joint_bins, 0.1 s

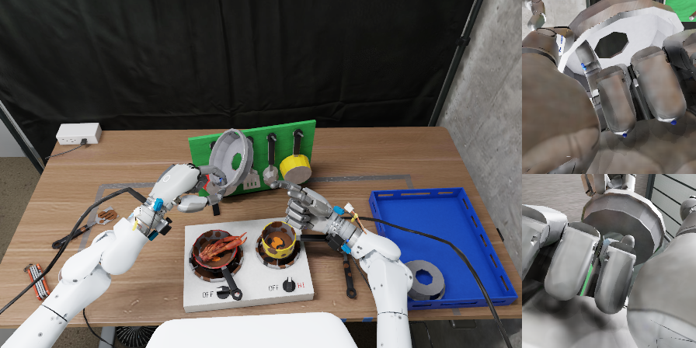R joints -57 -4 11 -99 31 -28 58, 484 -71 292, -24 79 56, -71 -54 46, 53, tips -68 -131 234, -65 -197 235, -30 -144 134, -9 -147 130, 10 -154 122. L joints 57 53 16 -115 19 -19 7, 505 62 293, 28 -77 -57, 88 -3 48, 4, tips -54 162 218, -55 174 220, -30 153 127, -9 155 124, 10 161 115. Camera -88 3 1013, 66 -3 -75, -4 -100 0

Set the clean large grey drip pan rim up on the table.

122 125 131 123 123 139 129 125 128 128 128 128 128 128 128 128 128 128 128 128 128 128 128 138 137 119 115 128 143 121 0 128 128 128 128 128 128 128 128 128 128 128 128 128 128 128
